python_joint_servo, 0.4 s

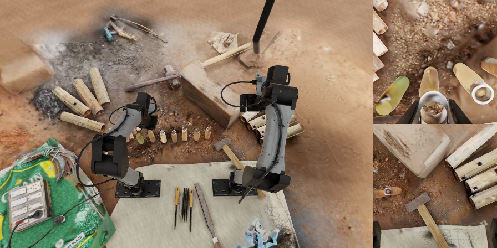R joints -14 76 98 -85 -5 -11, 268 -280 403, 45 -2 -89, -3 -100 0, 98. L joints -8 87 56 -45 1 2, 304 184 173, 24 -5 -97, -18 -98 0, 24. Camera -158 -1 1064, 46 0 -89, -2 -100 0
right.servo_j([-0.236, 1.334, 1.708, -1.486, -0.087, -0.184])
right.gripper.move(0.098)
left.servo_j([-0.143, 1.525, 0.981, -0.780, 0.012, 0.035])
left.gripper.move(0.024)

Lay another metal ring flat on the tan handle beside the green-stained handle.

left.servo_j([-0.125, 1.463, 0.862, -0.699, -0.007, -0.011])
left.gripper.move(0.018)
